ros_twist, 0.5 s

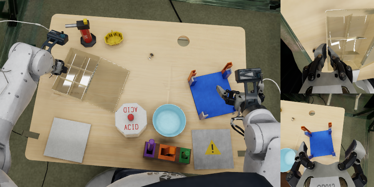R 448 -243 145, 80 13 -59, 16 -99 0, 126. L 498 378 34, 27 -10 -96, -25 -97 3, 2. Camera 125 50 1030, 29 2 -96, 8 -100 0

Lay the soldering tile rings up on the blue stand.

right_twist: {linear: {x: 0.000, y: 0.000, z: 0.000}, angular: {x: 0.00, y: 0.00, z: 0.00}}
right_gripper: {position: 0.126}
left_twist: {linear: {x: 0.000, y: 0.001, z: 0.005}, angular: {x: 0.00, y: 0.00, z: 0.00}}
left_gripper: {position: 0.026}
